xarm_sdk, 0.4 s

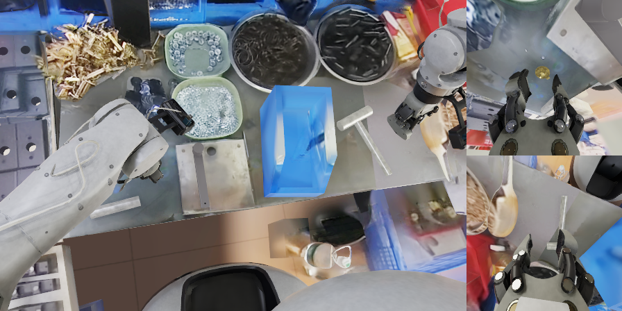R 377 -355 92, -29 -12 -95, -37 93 0, 50. L 374 198 19, 6 -7 -100, -83 -56 -1, 44. Camera 177 187 877, 22 -19 -96, -16 -97 16
right.set_servo_cartesian([376.9, -355.0, 92.2, -179.7, -18.0, -158.5])
right.set_gripper_position(349)
left.set_servo_cartesian([373.8, 197.6, 19.1, -179.6, -5.1, -55.8])
left.set_gripper_position(311)

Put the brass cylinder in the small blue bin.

right.set_servo_cartesian([377.0, -355.2, 92.4, -179.7, -18.0, -158.5])
right.set_gripper_position(346)
left.set_servo_cartesian([372.8, 195.8, 14.3, -179.7, -5.1, -55.9])
left.set_gripper_position(305)
